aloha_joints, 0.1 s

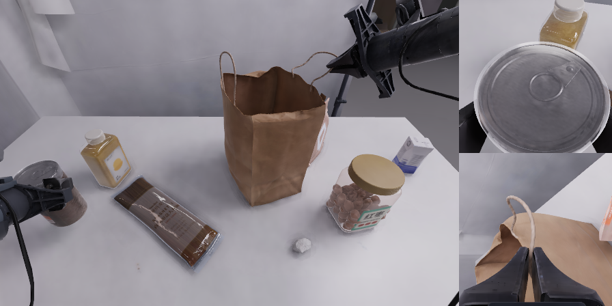R joints 15 93 -81 47 40 12, 458 -195 306, 72 47 -52, -20 -57 -79, 4. L joints 8 55 -16 -40 0 40, 267 359 156, 83 14 -53, 18 -98 1, 72. Camera 10 0 479, 74 3 -67, 3 -100 -2
[0.139, 0.960, -0.287, -0.705, -0.007, 0.692, 0.72, 0.265, 1.631, -1.411, 0.812, 0.701, 0.203, 0.04]

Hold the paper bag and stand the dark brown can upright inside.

[0.145, 0.958, -0.294, -0.726, -0.004, 0.714, 0.32, 0.265, 1.631, -1.411, 0.812, 0.701, 0.202, 0.00]
